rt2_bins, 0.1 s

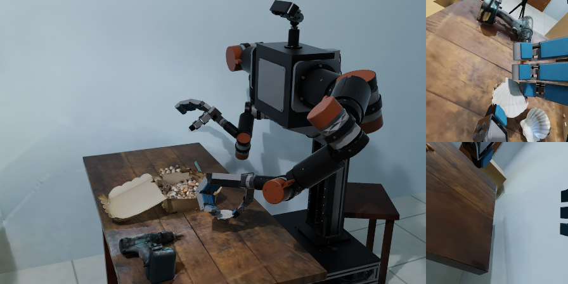R 279 -490 131, 78 -2 -62, 0 100 -2, 141, tips -102 -34 150, -164 -200 127, -134 -218 125, -105 -237 123. L 414 340 76, 28 29 -92, 87 -48 12, 25, tips -99 66 135, -100 117 136, -62 112 121, -35 125 114. Camera 948 1675 859, -32 -88 -34, -94 34 0

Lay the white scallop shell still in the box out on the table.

0 128 128 128 128 128 128 1 128 128 128 128 128 128 128 128 128 128 128 128 128 131 118 128 128 128 214 128 128 128 128 128 128 128 128 128 128 128 128
